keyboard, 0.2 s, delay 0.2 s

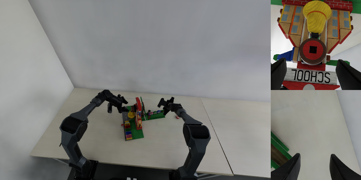R 300 780 566, 2 77 64, 46 -57 68, 41. L -43 688 480, 70 71 8, -16 6 98, 71. Camera 906, 2 72 69, 100 -3 0

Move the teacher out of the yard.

R> a26 r3 s14 k5 j6 x1
